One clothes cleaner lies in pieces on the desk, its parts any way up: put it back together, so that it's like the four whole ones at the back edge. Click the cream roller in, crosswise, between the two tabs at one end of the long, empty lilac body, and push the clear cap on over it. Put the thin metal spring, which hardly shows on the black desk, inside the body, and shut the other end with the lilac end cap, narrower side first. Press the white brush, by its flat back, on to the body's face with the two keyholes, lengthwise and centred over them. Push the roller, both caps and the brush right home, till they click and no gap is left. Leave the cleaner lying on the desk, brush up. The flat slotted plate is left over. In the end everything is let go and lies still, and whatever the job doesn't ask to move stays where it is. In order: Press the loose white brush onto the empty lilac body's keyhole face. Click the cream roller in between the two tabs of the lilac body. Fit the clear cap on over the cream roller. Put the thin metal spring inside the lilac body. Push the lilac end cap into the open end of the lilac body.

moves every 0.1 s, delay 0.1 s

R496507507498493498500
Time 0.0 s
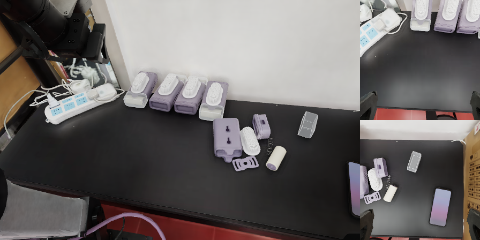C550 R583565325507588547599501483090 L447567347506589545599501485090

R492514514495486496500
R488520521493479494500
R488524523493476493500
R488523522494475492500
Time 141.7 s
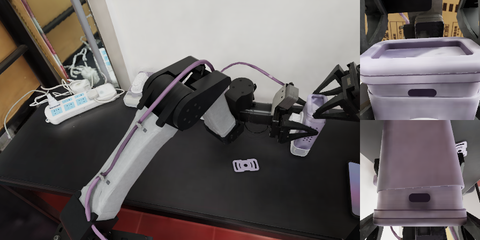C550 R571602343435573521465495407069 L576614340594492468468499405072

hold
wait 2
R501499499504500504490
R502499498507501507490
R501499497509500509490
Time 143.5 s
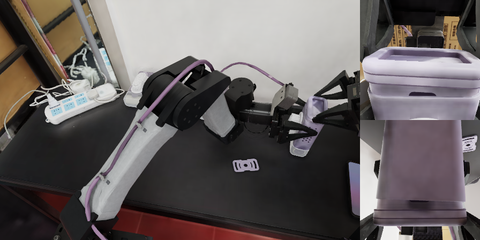C550 R571603342428562531463504407069 L576614340594492467467499406072

R499512499496499499490
R499512499496499499490
R499512499496499499490
R499512499496499499490
R499512499496499499490
R499512499496499499490
R499512499496499499490
R499512499496499499490
R499512499496499499490
R499512499496499499490
R499512499493499498490
R498513500491499498490
R498515500491499498490
R499517501491500498490
R499517500491500498490
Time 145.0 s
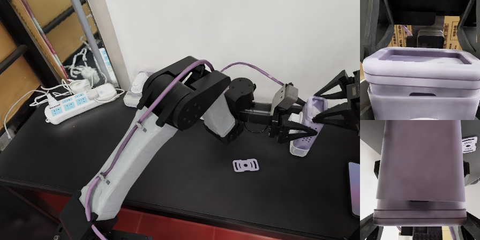C550 R571603342428563531464504407069 L576614340594492468468499405072

R499517500492500498490
R498517500491500499490
R498517500491500499490
R498517499491500499490
R498517499491500499490
R498517499491500499490
R498517499491500499490
R498517499491500499490
R498517499491500499490
R498517499491500499490
R498517499491500499490
R498517499491500499490
R500508500496500500490
R502500500500501500490
R502500500
R502501500
R502501500500501500518
R502501501500501500518
R502501501500500500516
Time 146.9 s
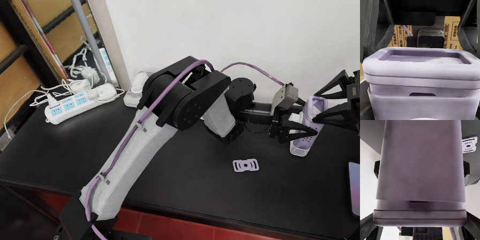C550 R571603342429563531463504407078 L576613340595491469468500405072

L496504502
R502499500 L493505505
L494505504499502502490
R504492497494498495500 L494505504
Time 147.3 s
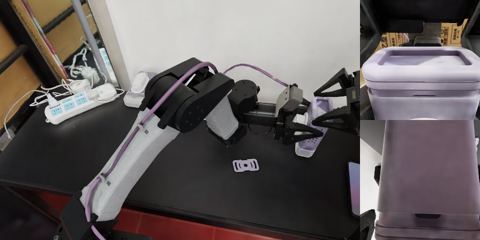C550 R571604342429563531463505407086 L577613339595490469469501405072

R507484495490495490500 L495505503
R506483494488496483500 L498504501
R501489491485497479500 L499504499
R499498489484499476467 L501504497
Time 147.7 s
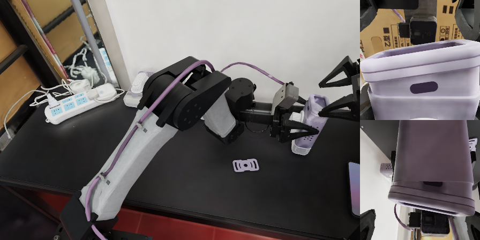C550 R573598344434570527467505406086 L576613340594490469469501405072

R500497490486501473467 L501503498
R505496494490502470460 L501502497
R510497499492502469472 L501502497
R513500502493503469460 L501501497
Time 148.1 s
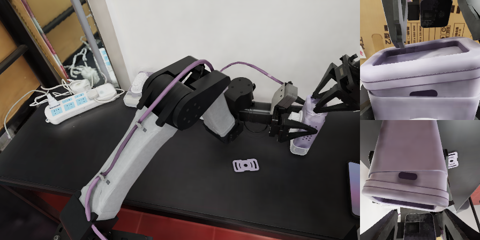C550 R569599340450586512470496405036 L576613341595491469469498405072

R516502506495503469470 L501501496
R518504510500502474488 L501499494502502499490
R519504512502503478500 L501500493502502499490
R516502505501503485500
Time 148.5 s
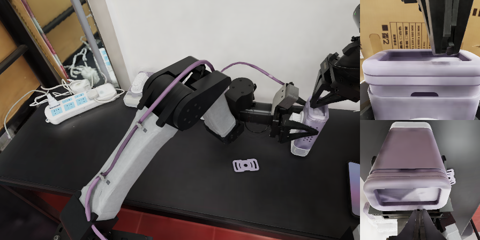C550 R568600341469595505470496405000 L576613339594491467467499406072

R513500503501502489500 L499501505
R510499501501501492500 L499502505
R509499501501501494500 L499502504
R508498500501501494500 L499502504
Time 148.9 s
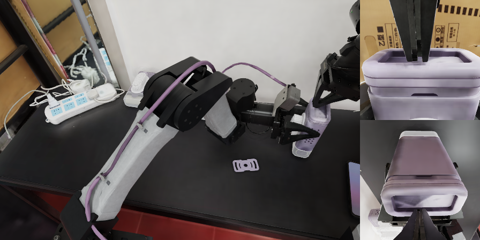C550 R570601342475597506468498405000 L576613338594491466466500406072

R507498500501501494500 L499502503
R506498500501500495500 L499502503
R504498500501500496500 L499502503
R503498500 L499502503
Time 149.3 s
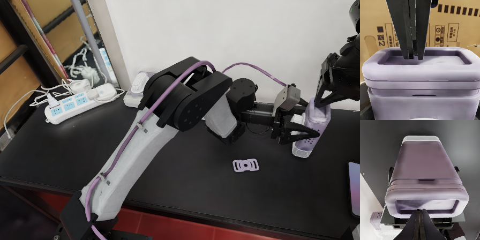C550 R572601342479598506468499405000 L576613338594491466466500406072

L499502503
L499502503
L499502502
L500502501
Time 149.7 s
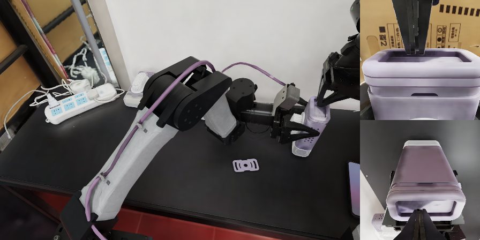C550 R572601342481598507467500405000 L576613339594491467467500406072

L500502499
L500502499
L500502499
L500502499
hold
L500502499
hold
R500502497
R501504495
R502507495
R503509497
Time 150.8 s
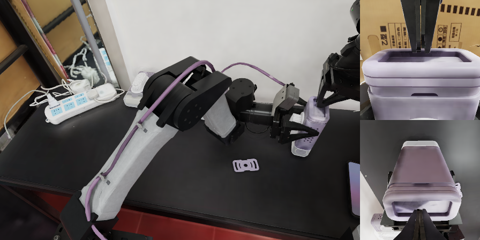C550 R572601341481598507468500405000 L576613339594491467467500405072

R503511499
R502512499
R502512499
R502514499
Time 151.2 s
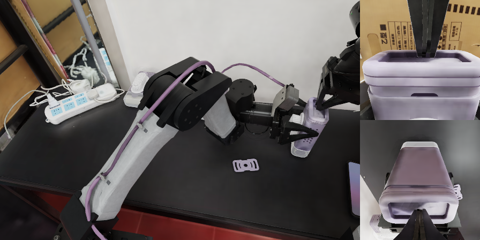C550 R572602341481598508468502405000 L576614339594491468467499405072

R502517498
R502519498
R502518497497500501500
R502518497496500502500
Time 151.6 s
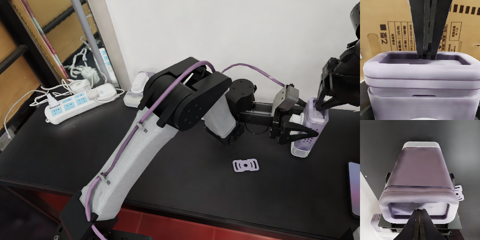C550 R572603340482598510468504405000 L576614339594491468467499405072

R502516497496500502500
R503514498496500501500
R503514497496500501500
R503514497496500501500
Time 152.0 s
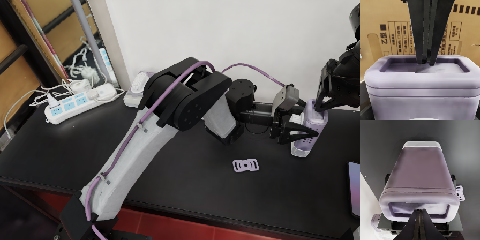C550 R572603341481598510467504406000 L576614339594491468467499405072

R502514497496500501500
R502513496495500500500
R502513496495500500500
R502513496495500500500
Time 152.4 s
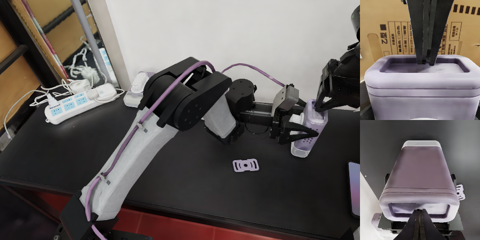C550 R572603341480597511467504406000 L576614339594491468467499405072

R502513496495500500500
R502513497495500500500
R502513497495500500500
R500498498496499500500
R498484499496499500500
R498483501496499500500
R501470498500499499500
R504462494503500499500
R504464492503500499500
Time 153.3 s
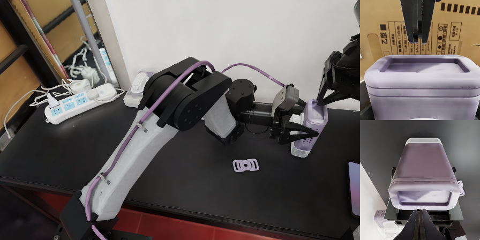C550 R572599342480597510467503406000 L576614339594491468467499405072

R506458488509500498500 L497494502501499502490
R507452484514500497500 L494489504501498503490
R506460486512499497500 L494489503501499503490
R505464484514498497527 L490484504502497509490
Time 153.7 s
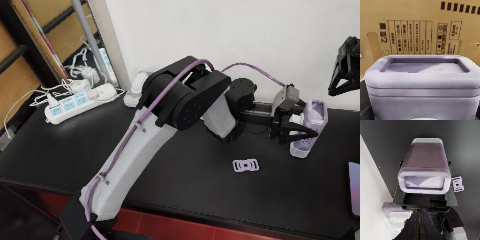C550 R575588339483597518466511407000 L575614339594493468468498405072

R505471482514498497527 L486481506503496515490
R505475480515498497540 L480479506505495520490
R504475481517498497532 L477479507506495522490
R502481491513497498540 L471493506505494525490
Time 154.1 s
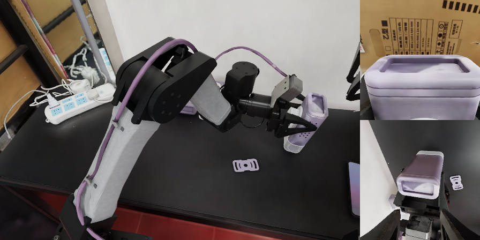C550 R576581332485595529465522409045 L572607340595506471471497404072

R501488499509497498536 L465509504502494529490
R500492505506497499522 L459520501500494531490
R500494505505498499506 L456522500500495531490
R500494505504498499500 L453518499501495530490
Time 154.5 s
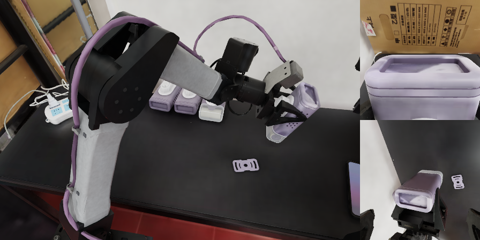C550 R577578330486593535467528410088 L564604342593530478479495402072

R500494504504499499500 L452513500502496528490
R500494503504499499500 L451509500503496527490
R500495503503499499500 L450507501504497526490
R500495501 L449509500503497526490
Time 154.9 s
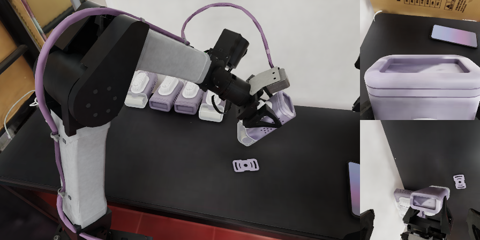C550 R577578331486592537468531410088 L549610343580558485487492401072

R500497501 L449511500503497526490
R500497500 L449514499503497526490
R500497500 L450514499503497526490
R500498500 L451515499503496526490
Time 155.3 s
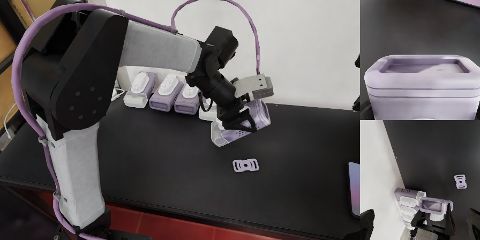C550 R577577331486592537468531411088 L535616344563577490494492401072

R501498501 L452516500503496526490
L455518499503496526490
L456520498503496526490
L459523497502496526490
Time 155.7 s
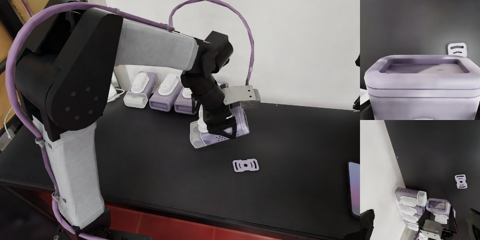C550 R577577331486591538468532411088 L524622344545589495499495400072

L461526496502496526490
L470522494500497521490
L473526491498497521490
L476529489497497520490
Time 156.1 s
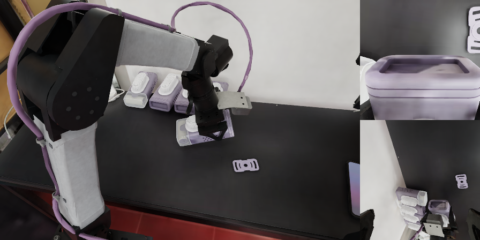C550 R577577331486591538468532411088 L516627347525597503504502400072

L478529490497496520490
L481522490496496515490
L484518491496497511490
L488515492496498507490
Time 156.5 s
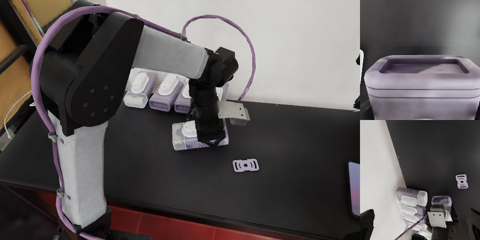C550 R577577331486591538468533411088 L513633346514599504505503400072

L490516491496499506490
L490517490495499505490
L490518490495499505490
L491517490495499505490
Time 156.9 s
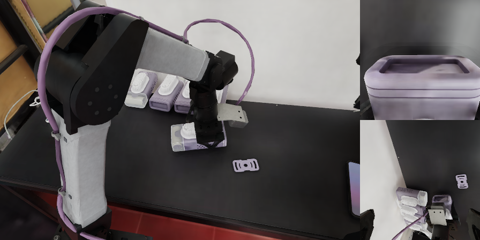C550 R577577331486591538468532411088 L512635346511599504506503400072

L492515490496499504490
L492513490496499504490
L491513490496499504490
L492511490496499504490
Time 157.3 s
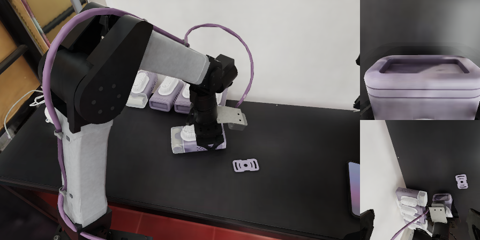C550 R577577331486591538468532411088 L512637346511599504506503400072

L492510490495499504490
L492510489495499504490
L492509489495499504490
L492509489495499504490
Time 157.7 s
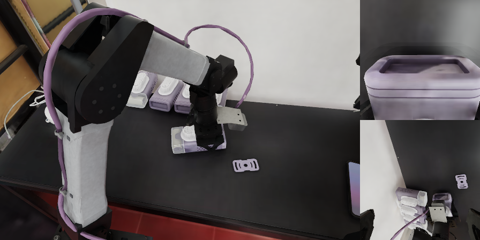C550 R577577331486591538468532411088 L512638347511599504506503400072

L492508490496499504490
L494505492497500503490
L495504493497500503490
L496503494497500502490
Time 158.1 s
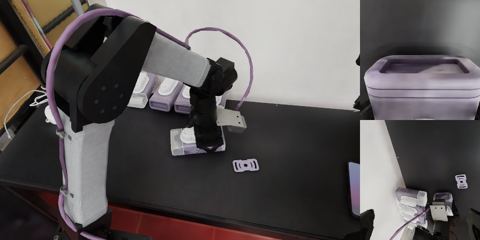C550 R577577331486591538468532411088 L511639346510599503507502400072

L497502496
L499501498
L499501498
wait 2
L500501499499500500519
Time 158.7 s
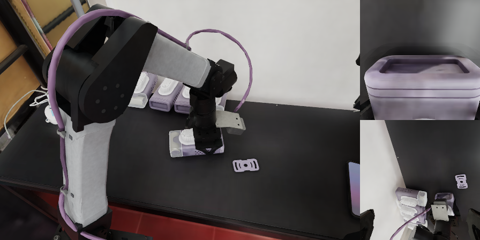C550 R577577331486591538468532411088 L510640344508600501507501400072

L500500499499500500519
L500500499500500500517
L502498501
L503498502
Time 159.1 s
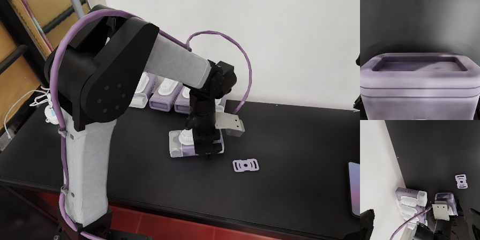C550 R577577331486591538468532411088 L509640343507600500507499400089

L503497503
L502483504
L500469505
L499450505
L499434506503500497500
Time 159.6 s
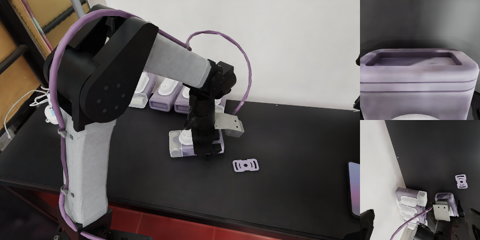C550 R577577331486591538468532411088 L508639343505600498507498400089

L492430505503500497500
L481435500
L469448497
L463457496
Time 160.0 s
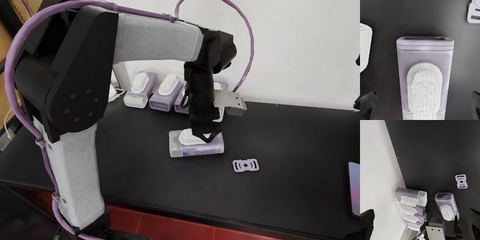C550 R577577331486591538468532411088 L506618345508600502508501400089

L470470496
L480478498
L488485498
L490488499
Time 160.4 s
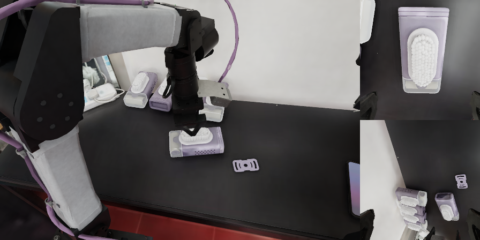C550 R577577331486591538468532411088 L499613344507600500509499400089

L489487500
L490487500
L492490500
L495492500
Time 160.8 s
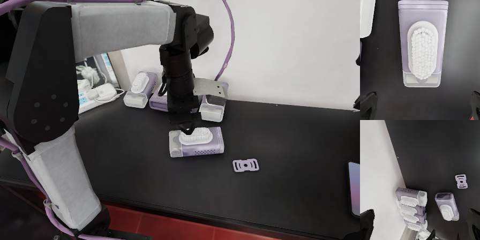C550 R577577331486591538468532411088 L496611344507600500508499400089

L496493500
L496493500
L496493500
L497494500
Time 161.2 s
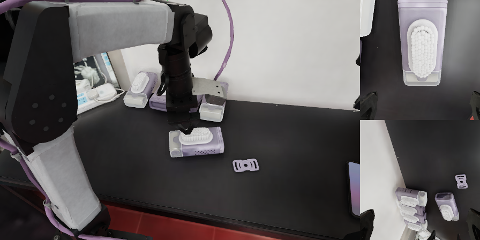C550 R577577331486591538468532411088 L496611344507600500507499400089

L499496499
L500498499
hold
hold
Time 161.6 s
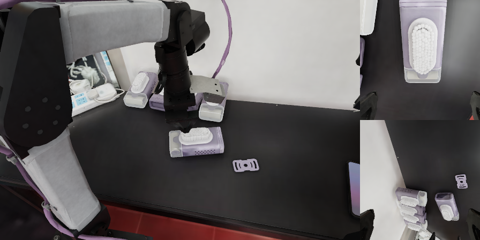C550 R577577331486591538468532411088 L495609343508600501507500400089

hold
hold
hold
hold
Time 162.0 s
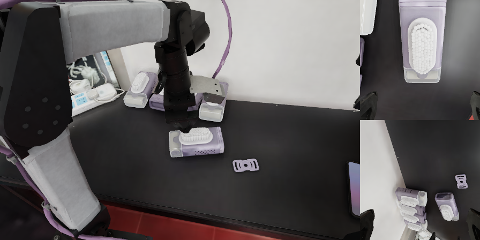C550 R577577331486591538468532411088 L495609343508600501507500400089

hold
hold
hold
hold
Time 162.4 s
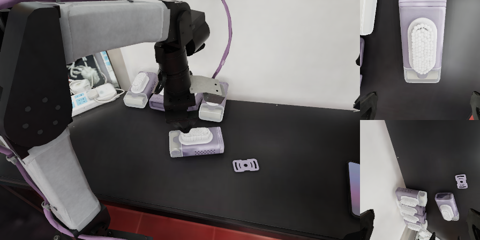C550 R577577331486591538468532411088 L495609343508600501507500400089

hold
hold
hold
hold
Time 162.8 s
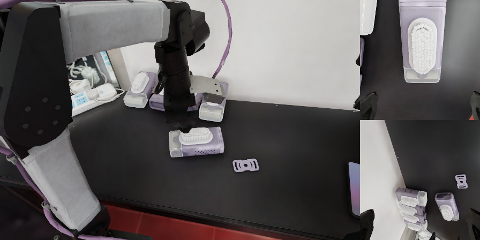C550 R577577331486591538468532411088 L495609343508600501507500400089

done
